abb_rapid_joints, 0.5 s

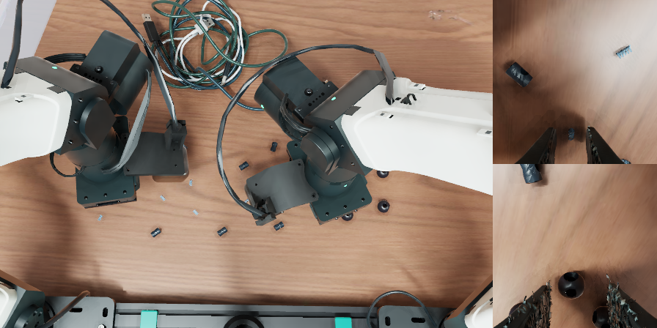R joints 43 94 43 -38 1 -71, 179 -93 22, 1 2 -100, 91 41 2, 36. L joints -25 87 36 -40 1 56, 188 169 20, -1 1 -100, -98 -18 1, 21. Camera -8 -9 685, 32 2 -95, 3 -100 -1
T_ROB_R: MoveAbsJ [43.1,93.8,42.7,-37.9,0.8,-70.8], vmax, fine, tool0;
T_ROB_R: g_MoveTo 35.6;
T_ROB_L: MoveAbsJ [-24.7,86.7,36.4,-40.3,0.6,55.7], vmax, fine, tool0;
T_ROB_L: g_MoveTo 21.2;

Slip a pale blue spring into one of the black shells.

T_ROB_R: MoveAbsJ [42.4,96.6,41.7,-35.8,0.9,-69.7], vmax, fine, tool0;
T_ROB_R: g_MoveTo 34.8;
T_ROB_L: MoveAbsJ [-24.5,88.6,34.9,-36.9,0.6,57.3], vmax, fine, tool0;
T_ROB_L: g_MoveTo 20.2;
